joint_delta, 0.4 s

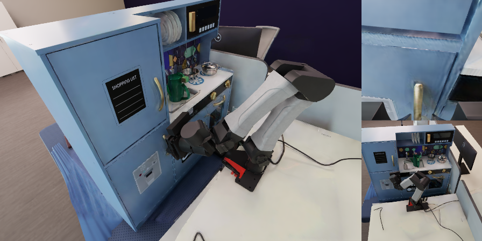R joints 49 72 22 21 41 17, 278 163 74, 93 7 -36, 9 -100 4, 32. Camera -58 464 599, 51 -56 -65, -77 -64 -6

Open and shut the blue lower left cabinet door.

R496500502518484497505
